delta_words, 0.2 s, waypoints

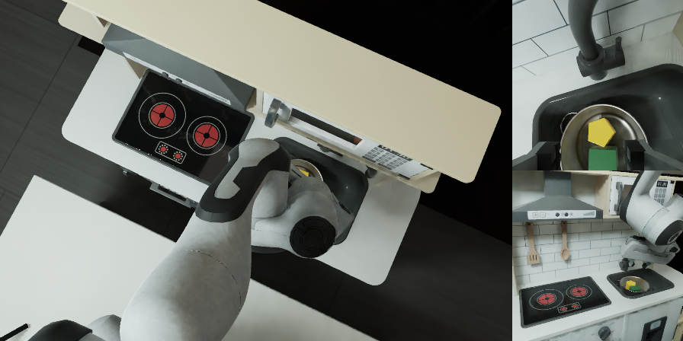R 106 978 132, 7 90 43, 78 22 -58, 47. Camera 1055, 0 99 16, 100 0 0

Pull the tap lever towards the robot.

R right 12 up 2 away 4 tipaway 7 cw 2 tipright 1 close 1
